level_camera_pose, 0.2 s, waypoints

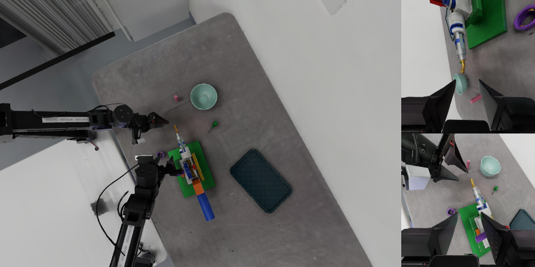R -135 768 -13, 17 81 56, 98 -20 0, 49. L -156 826 132, 84 54 0, -54 84 -8, 48. Camera 936, 0 99 11, 100 0 0
R466692247517581556598480500049 L461706283584554500446584492048

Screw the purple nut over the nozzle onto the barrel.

R462698247510589543599490497050 L459707285578562488437575482049
